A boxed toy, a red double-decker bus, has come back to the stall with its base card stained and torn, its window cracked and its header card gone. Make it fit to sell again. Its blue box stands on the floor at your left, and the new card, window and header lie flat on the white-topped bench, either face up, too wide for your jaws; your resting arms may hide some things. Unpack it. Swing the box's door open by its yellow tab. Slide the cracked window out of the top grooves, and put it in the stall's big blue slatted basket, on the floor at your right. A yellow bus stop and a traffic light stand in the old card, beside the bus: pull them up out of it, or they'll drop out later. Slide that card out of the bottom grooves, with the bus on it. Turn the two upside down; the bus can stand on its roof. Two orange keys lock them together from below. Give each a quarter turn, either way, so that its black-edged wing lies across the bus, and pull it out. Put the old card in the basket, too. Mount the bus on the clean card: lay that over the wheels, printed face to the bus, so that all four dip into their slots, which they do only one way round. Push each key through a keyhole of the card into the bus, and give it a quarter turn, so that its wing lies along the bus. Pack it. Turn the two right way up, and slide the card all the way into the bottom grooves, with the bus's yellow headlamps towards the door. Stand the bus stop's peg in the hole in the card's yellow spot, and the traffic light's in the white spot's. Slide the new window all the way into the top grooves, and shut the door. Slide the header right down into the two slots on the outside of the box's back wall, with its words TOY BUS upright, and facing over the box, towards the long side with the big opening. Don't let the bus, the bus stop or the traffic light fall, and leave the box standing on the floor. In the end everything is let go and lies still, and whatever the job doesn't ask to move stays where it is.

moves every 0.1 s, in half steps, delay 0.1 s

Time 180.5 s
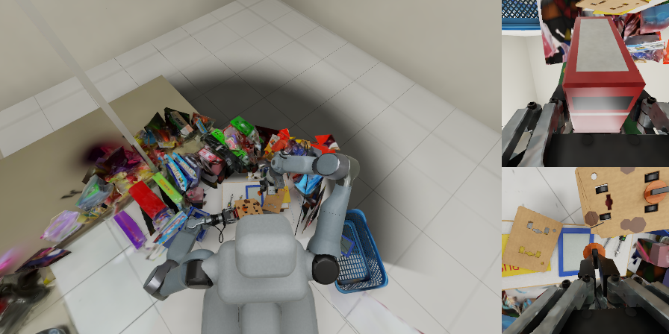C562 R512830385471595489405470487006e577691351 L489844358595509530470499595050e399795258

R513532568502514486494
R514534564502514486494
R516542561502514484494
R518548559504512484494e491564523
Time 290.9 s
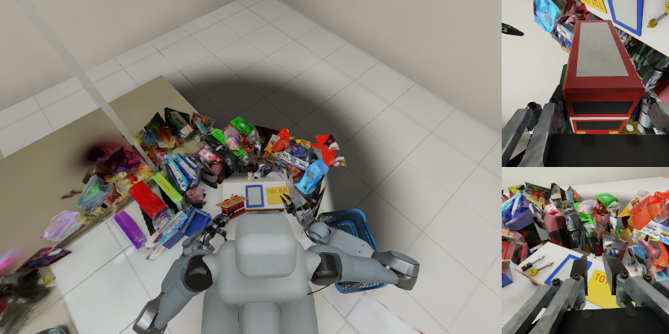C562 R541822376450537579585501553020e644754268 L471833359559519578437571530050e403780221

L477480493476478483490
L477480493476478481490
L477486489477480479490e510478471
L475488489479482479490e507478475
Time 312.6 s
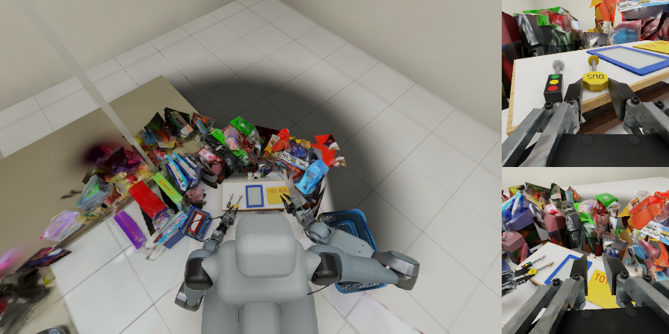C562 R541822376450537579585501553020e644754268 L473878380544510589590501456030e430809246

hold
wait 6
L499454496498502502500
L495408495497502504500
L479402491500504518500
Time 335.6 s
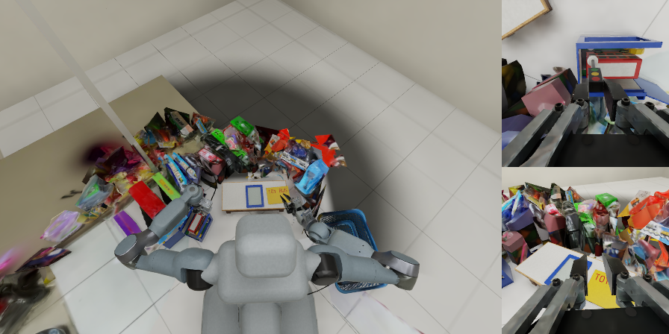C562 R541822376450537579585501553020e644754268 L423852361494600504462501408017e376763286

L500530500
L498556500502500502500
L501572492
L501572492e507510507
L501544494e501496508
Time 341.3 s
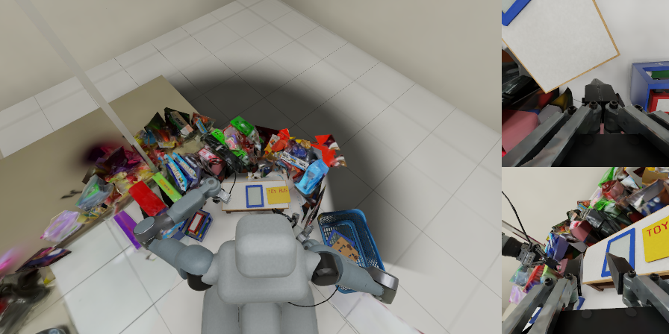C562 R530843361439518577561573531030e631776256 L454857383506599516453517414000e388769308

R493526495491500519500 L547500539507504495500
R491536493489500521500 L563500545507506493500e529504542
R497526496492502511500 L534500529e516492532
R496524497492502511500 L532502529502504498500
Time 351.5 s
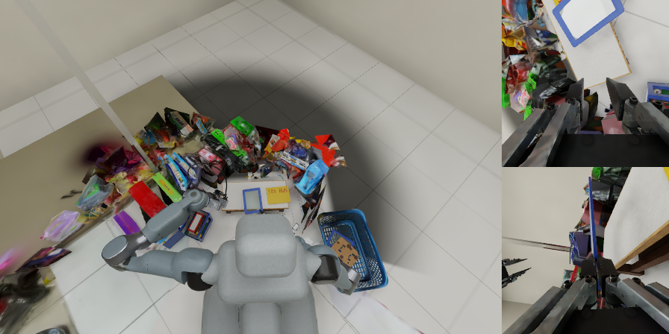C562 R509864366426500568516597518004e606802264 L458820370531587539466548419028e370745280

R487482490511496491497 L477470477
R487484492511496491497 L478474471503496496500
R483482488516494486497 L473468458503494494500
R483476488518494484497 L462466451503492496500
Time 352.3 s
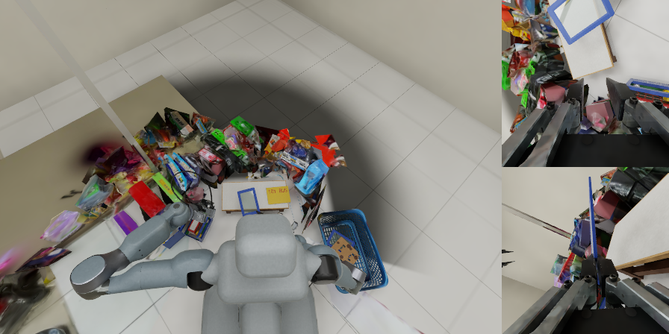C562 R505856362421499562530587540004e611799264 L446810354533583544477552418028e370712257

R487482492511496491497 L484488457501496496500e531420464
R485476490517494490497 L496498483
R478472485527492481497 L504496503
R474464486531490480497 L503494504
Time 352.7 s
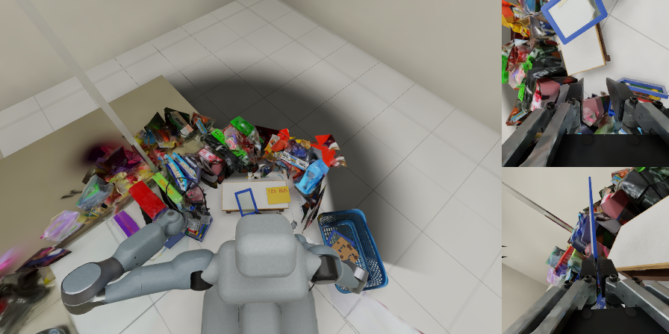C562 R502852360419500558538576553004e613797265 L443810348534583544479552417028e374700251

R474462484531490482497 L503494504
R476466485531490482497 L503494504
R474468484531490482497 L503494504
R474468484533490482497 L503494504
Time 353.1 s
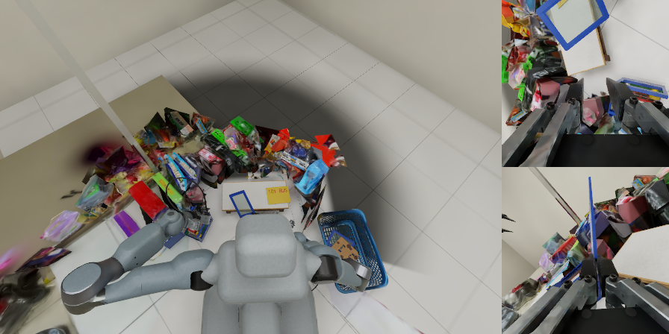C562 R496846357414499552543556571004e616795267 L444810348534583544479552417028e374700251

R476468485532490484497 L501496506
R476470485532490484497 L501496504
R476470487532492484497 L499498504
R476470485532492484497
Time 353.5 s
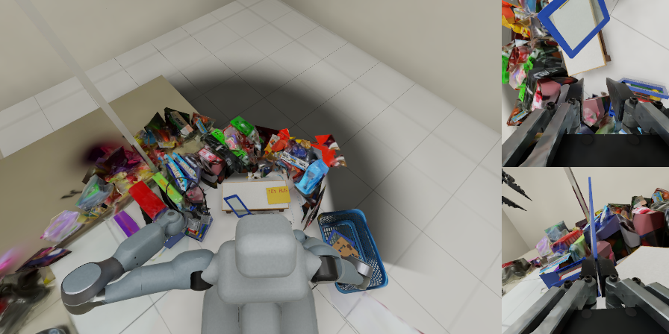C562 R492840353411499545543531585004e618794269 L444809349534583544479552417028e374700251

R476472485532490486497
R476474485534490486497
R476476487534492486497
R485484492519494494497
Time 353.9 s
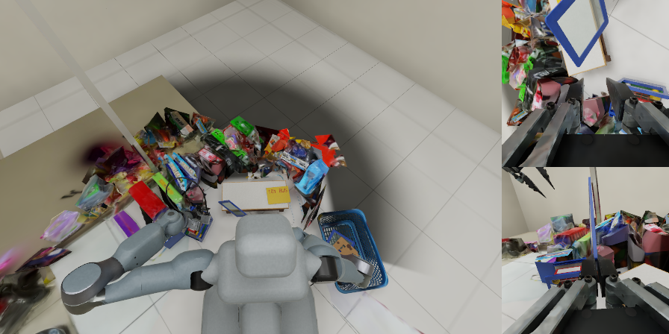C562 R487836350408499539538504592004e618794271 L444809349534583544479553418028e374700251

R487484494517494496497
R485488492521494491497e493506493
R485486492521496493497e491506491
R492488497510498497497
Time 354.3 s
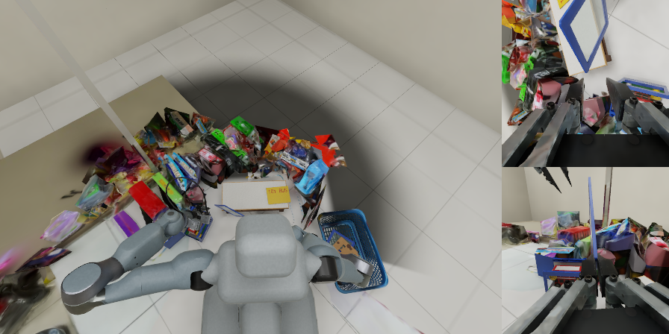C562 R484833348406499534534490593004e618794271 L444809349534583544479553418028e374700251

R492490497508498497497
R490490497515496496497
R490488497517496496497
R490488497515498496497
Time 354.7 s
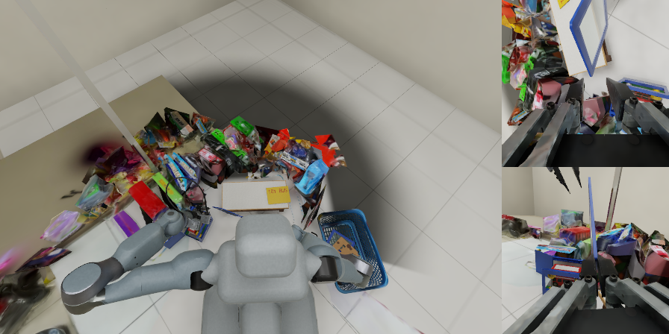C562 R483832347405500532531481593004e618794271 L444809349534583545479553418028e374700251

R490488497513498496497
R494492499506498499497
R497496504
R497498504
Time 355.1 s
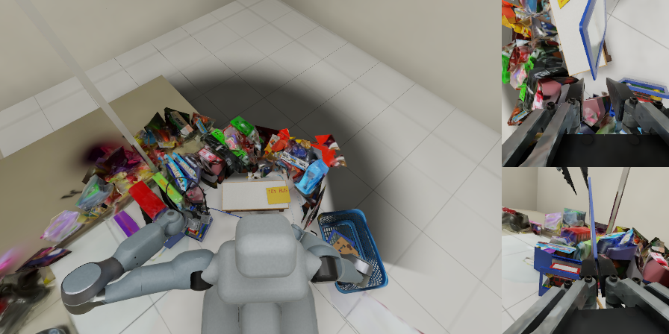C562 R481831346405500530529475592004e618794271 L444809349534583545479553418028e374701251

hold
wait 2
L509512509485502504500
L516524518470504510500
L520524531470506510500
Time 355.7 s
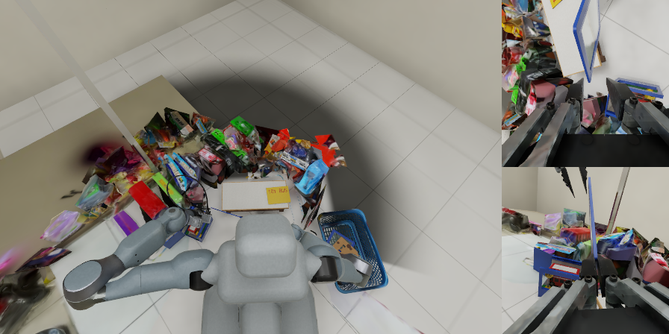C562 R481831346405499530530475592004e617795271 L445813349531589533476541412028e371711257

L518520531475506509500
L511512524483502506500
L508510519494500501500
L503516510
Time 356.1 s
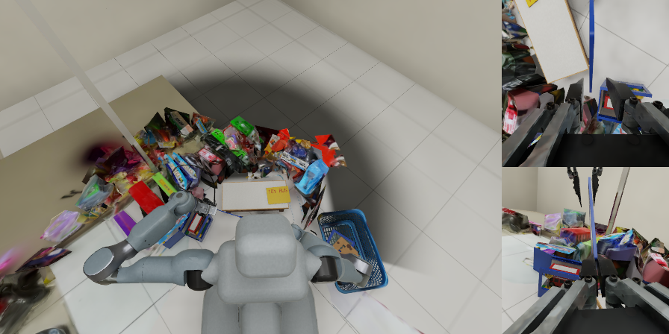C562 R481831346405499530530475592004e617795271 L448816354528594521471529409028e367734270

L504518503
L504518499496500501500
L502518498
L502518500
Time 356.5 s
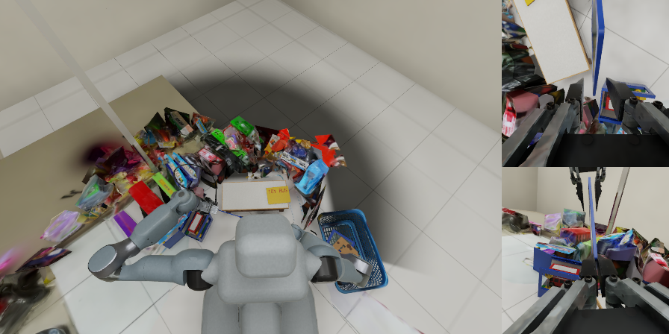C562 R481831346405499530530475592004e617795271 L449819355528594520471528408028e368739273

L502518500496500501500
L502514498
L500506498
L498502498
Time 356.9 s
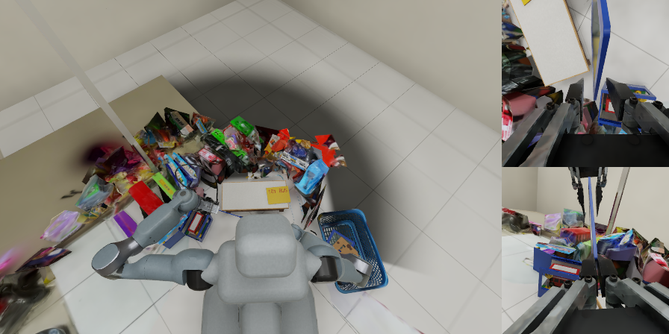C562 R481831346405499530530475592004e617795271 L450821355527594519471527408028e368742274

L498502498500500500472
L499504496500500500472
L499504494498500500483
L499502496
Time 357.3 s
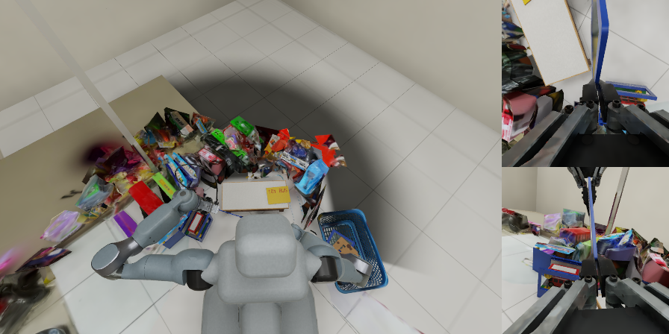C562 R481831347405499531530475592004e617795271 L450821355528594519471527408004e368741274

L499502496
L501502496
L501502496
L499502496
L499502496
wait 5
R502500500500500500527
R502500500500500500527
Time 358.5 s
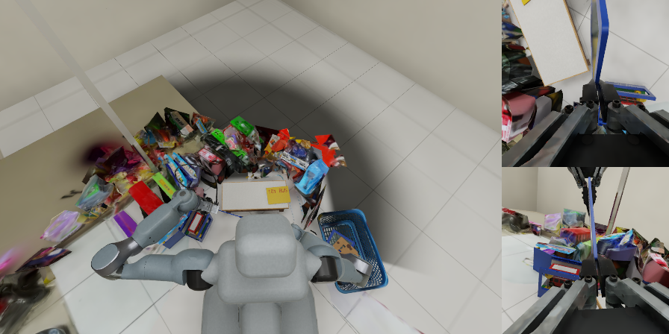C562 R481831346405499530530475592008e617795271 L449821355528594518471526408004e368741274

R502500500500502500521
R502500500500502500506
hold
hold
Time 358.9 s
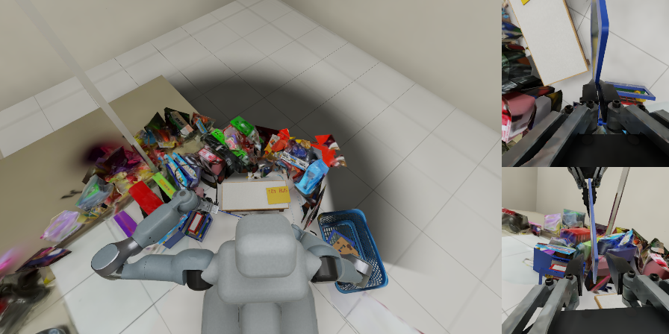C562 R481830346405499531530475592030e618794271 L449821355528594518471526408004e368741274

hold
R531502498500500498500
R560502492501500496500
R574504490501502494500
R543500492
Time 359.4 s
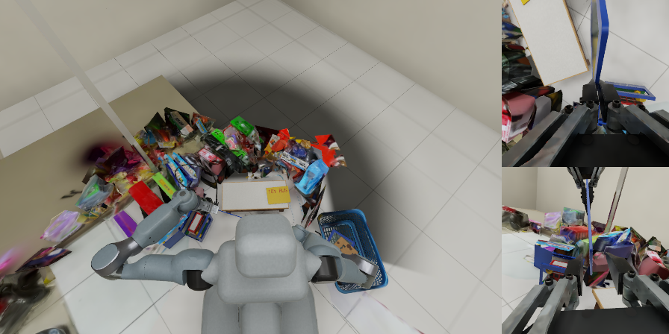C562 R491831345405501531530474592030e623789270 L449821355528594518471526408004e368739273

R531504522504502484476 L492484497508496499497
R534506549508504473476 L485470492518494500497
R532498549509504477485 L487474490514496502497
R526498546507504479493 L493492491518496500497
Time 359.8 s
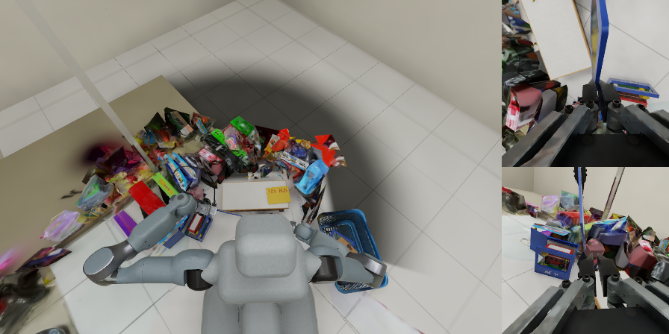C562 R498833351407514534528467590003e628783271 L447817354527593526474533409004e368728267

R533508553508504471500 L492504499529492498497
R528500546507504477500 L494512483518494498497
R526500546507502479500 L497514479516494498497
R532508551508502473500 L493512491525492497497
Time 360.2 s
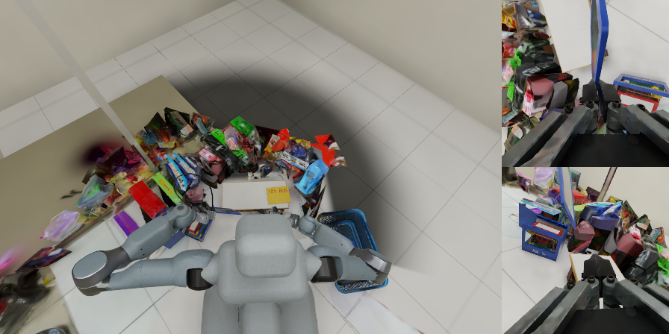C562 R503835360412529537523459588000e631779275 L445817355526585546480551416004e369715262

R530502548507502477500 L494514485516494500497
R526502546507500477500 L494514483518494500497
R533512555506500471500 L493508495529492498497
R528506548505502476500 L494516485516494498497
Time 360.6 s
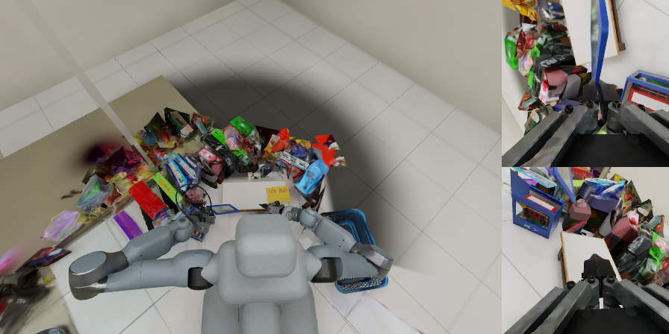C562 R511838370420545539515452586000e632778280 L443818355524574562484566427004e370708261

R528506548505500476500 L494518485516494498497
R533516553506498471500 L493510495527490498497
R528508550505500478500 L494516485516492498497
R526512546503500478500 L494518487516494498497
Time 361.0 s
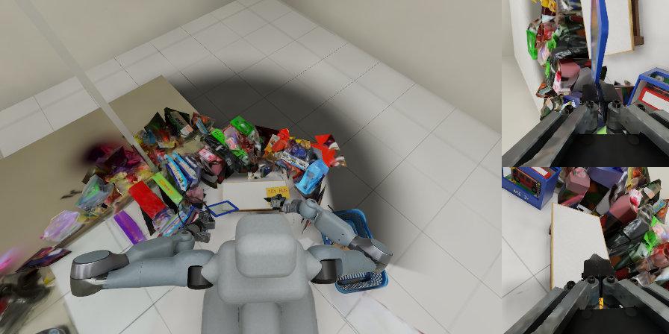C562 R517840380429557541506447584000e632777286 L442821353521565573489576436004e369710263

R533522551504498470500 L490510497527492498497
R526512548503498476500 L491518491518492498497
R526514548501498476500 L489518488518492500497
R533524553502496472500 L489512494526492500497
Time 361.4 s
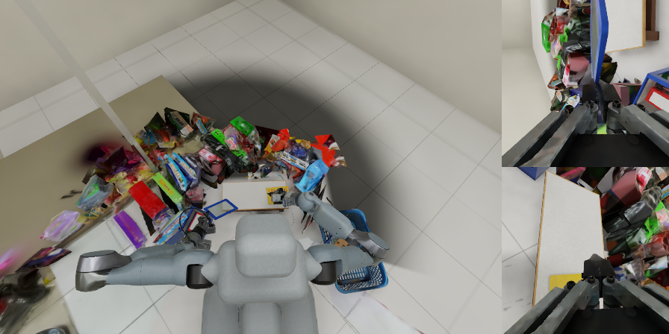C562 R523845388441570540493446584000e630778293 L440821353517550585493587451004e368719266

R528516548503498478500 L491518491520494499497
R530518548501498476500 L487520490520492499497
R533526553500496470500 L483516490524490499497
R528518550499496476500 L484522486518492500497
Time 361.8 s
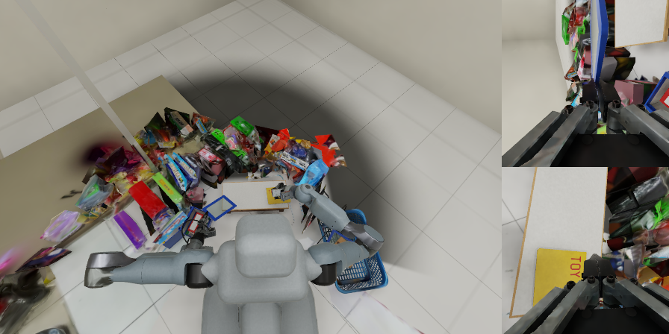C562 R530849398454580540480447583000e626778302 L438823352512533594497594467004e368732267

R528522548499496478500 L475526478520492501497
R535528553500496472500 L466528471524488499497
R528524546499496476500 L468534469518490500497
R524520544497496477500 L464534465514492502497
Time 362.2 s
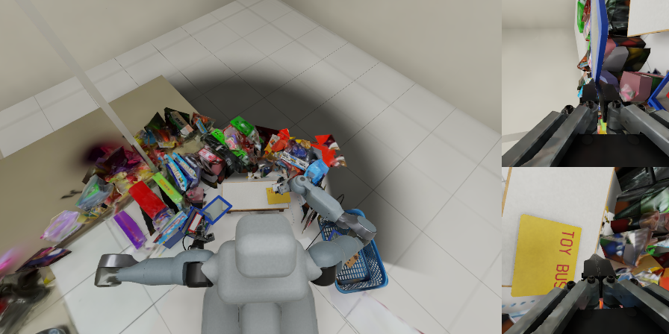C562 R536854408468587538469452582000e620778313 L433827347505519598499598481004e369745267

R530526544497496475500 L455534460514490502497
R530524548499496476500 L452540451512490502497e513546465
R520516529498498486500 L470528468508494501497e511528465
R507506511 L466524469506494503497
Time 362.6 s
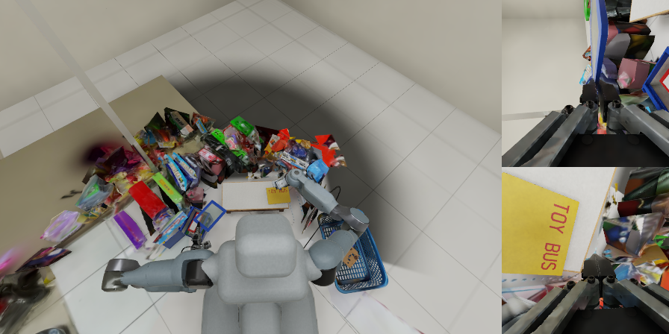C562 R541858415480591536460459582000e616778320 L425834339499511599500599489004e371753263

R502502502 L460524464506492501497
L452536455504490501497
L468522471504494501497
L466520469504494503497
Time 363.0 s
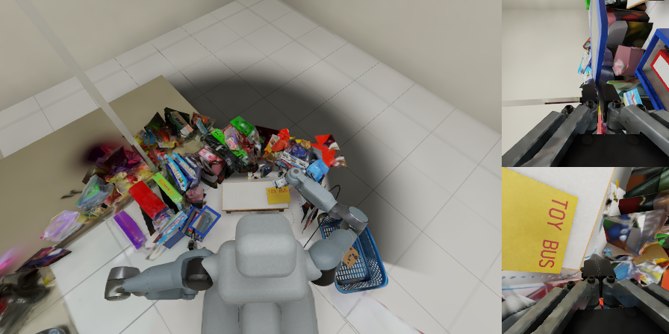C562 R541858416481591536460459582000e615777321 L417839331494508600500600492004e373757255

L459522462504494503497
L450532451502492502497
L466520469502494502497
L466520469502494502497
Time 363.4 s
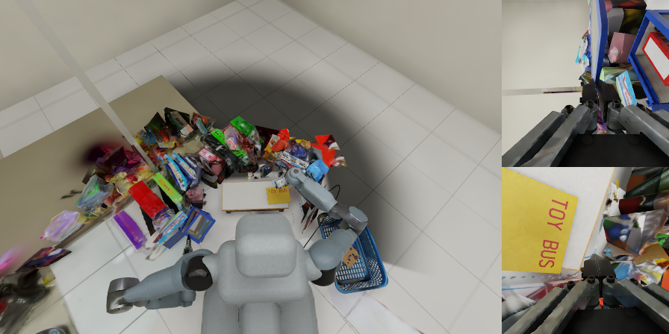C562 R541859416480591536460459582000e615777321 L410844324490506599500600494004e377759245

L458522464504494501497e526512443
L450532453504492503497
L462522469502494502497
L466520469502494502497
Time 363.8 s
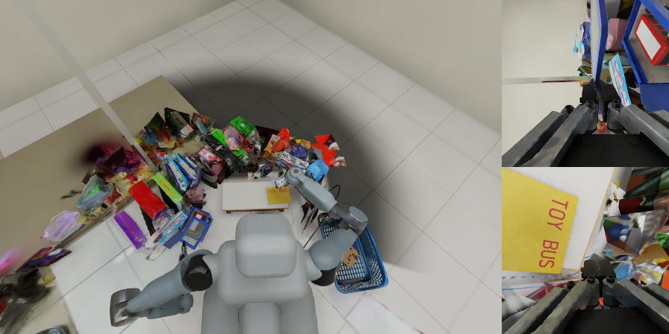C562 R541859416480591536460459582000e615777321 L403849316486505599500600495004e381762235

L459522462504492501497e533514448
L450530451502492502497e540518441
L462520469501494504497
L462520469501494504497
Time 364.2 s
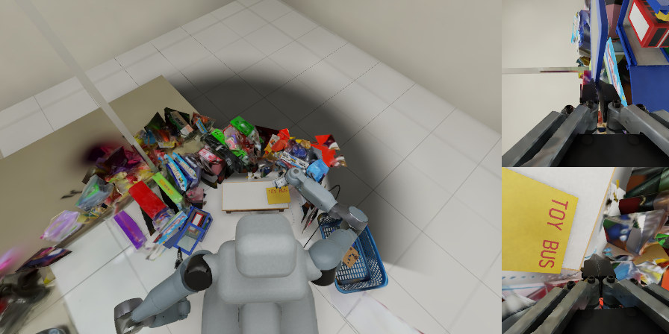C562 R541859416480591536460459582000e615777321 L396853309481503598500600497004e387765227

L457524462504494501497
L450532453504492503497e547526454
L464518469502494502497e540516461
L463528473500494502497
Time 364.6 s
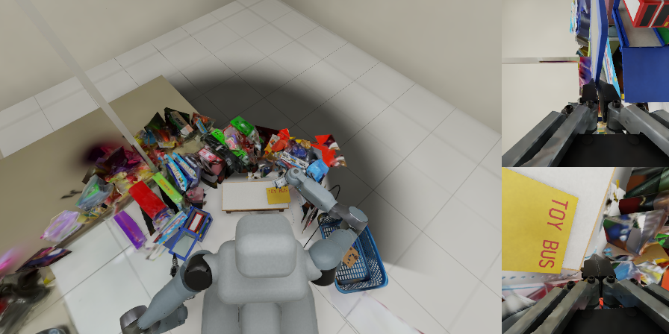C562 R541859416480591536460459582000e615777321 L389858301478502597501600499004e394769221

L459540472502492502497
L460546470502492502497e555550483
L476528483e547534478
L478528495
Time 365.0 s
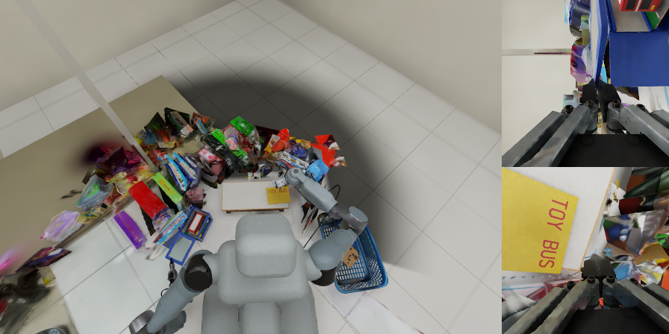C562 R541859416480591536460459582000e615777321 L383866296474501597501600499004e401776219

L487532506
L495532509
L497526506e538534499
L497522504e541530493
